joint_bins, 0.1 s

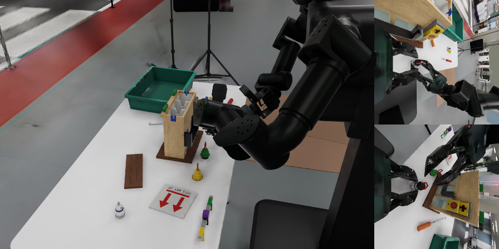R joints -27 -58 89 -118 -47 -1 -36, 317 -70 21, 67 47 -57, 57 -82 0, 31. L joints -44 49 -75 -116 31 29 -28, 318 -44 85, 0 -77 -64, -100 0 0, 37. Camera 152 1109 837, 21 -82 -54, -97 -25 0

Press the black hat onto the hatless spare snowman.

128 128 128 128 128 128 128 64 128 126 127 130 127 128 129 105
